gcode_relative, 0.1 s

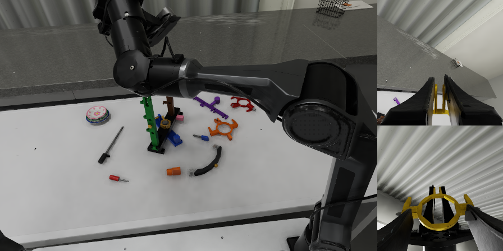R 368 62 461, 85 24 47, 19 69 -70, 64. L 431 79 495, 81 -51 -29, -18 -68 71, 13. Camera -172 -31 582, 72 -4 -70, -9 -99 -4

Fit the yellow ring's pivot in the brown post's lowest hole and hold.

T1 G91 G1 X0.0 Y0.0 Z0.0 A0.0 B0.0 C0.0 S22.5
T2 G91 G1 X0.0 Y0.0 Z0.0 A0.0 B0.0 C0.0 S0.0
